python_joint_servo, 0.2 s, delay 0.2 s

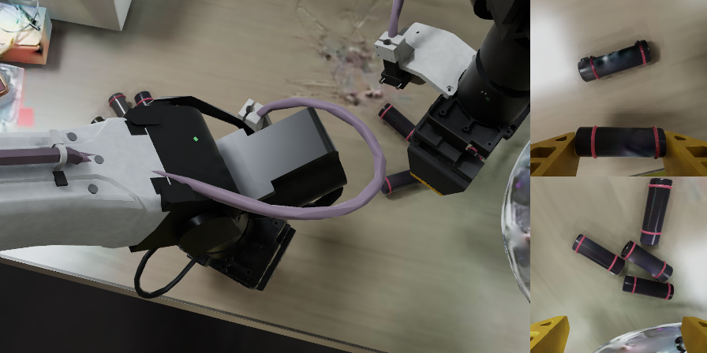R joints 24 115 95 -70 -2 -40, 348 -136 85, -2 4 -100, 90 -43 -3, 73. L joints -53 97 61 -43 -9 -35, 223 51 48, 25 -6 -97, -29 -96 -2, 51. Camera 2 0 703, 40 5 -92, 21 -98 4
right.servo_j([0.420, 2.013, 1.658, -1.217, -0.034, -0.700])
right.gripper.move(0.073)
left.servo_j([-0.922, 1.694, 1.063, -0.744, -0.152, -0.605])
left.gripper.move(0.051)

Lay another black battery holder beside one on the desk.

right.servo_j([0.388, 2.097, 1.777, -1.307, 0.043, -0.631])
right.gripper.move(0.074)
left.servo_j([-0.918, 1.792, 1.142, -0.759, -0.197, -0.867])
left.gripper.move(0.040)
